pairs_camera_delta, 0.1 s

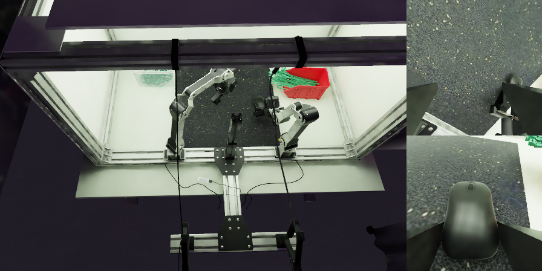R 346 -163 1613, -19 -31 93, 97 -23 12, 63. L 112 -202 1438, 14 32 94, 69 -71 15, 87. Camera 1389, 0 -46 -89

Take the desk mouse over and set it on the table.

R: position x=+1 y=+6 z=+4 rotation rx=-1.0 ry=+0.2 rz=-0.7 grip=+25 | L: position x=+0 y=+0 z=+0 rotation rx=-0.1 ry=+0.0 rz=+0.0 grip=+1
